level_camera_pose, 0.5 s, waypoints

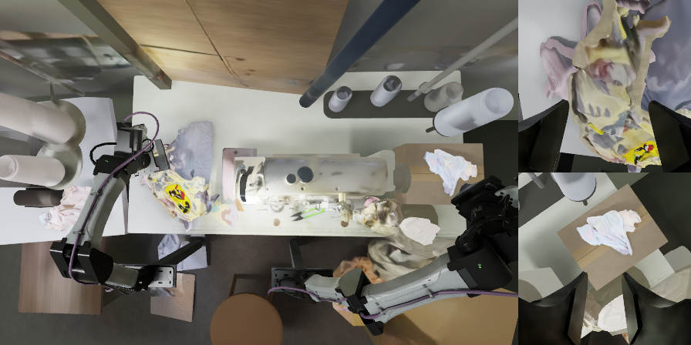R 450 721 3, 45 63 63, 82 1 -58, 37. L -425 993 91, -6 97 23, 98 1 21, 84. Camera 1068, -7 100 7, 100 7 0
R612680251545563563582501442037 L394748273494597523598501521084

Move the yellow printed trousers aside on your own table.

R612680251545563563582501442036 L393754273495598521597500522069
